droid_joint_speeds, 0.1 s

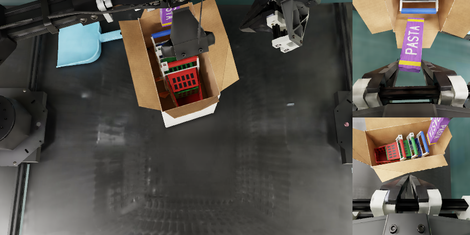R joints -41 -15 31 43 46 -66, 165 -115 241, -3 71 -70, 100 5 0, 0. L joints 15 20 -25 33 90 88, 228 38 274, 54 9 -84, -27 96 -8, 41. Camera -165 8 802, 24 3 -97, 1 -100 -3

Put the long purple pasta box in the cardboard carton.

[0.00, 0.00, 0.00, 0.00, 0.00, 0.00, 1.00, 0.07, -0.04, 0.24, 0.00, -0.22, -0.15, 0.56]
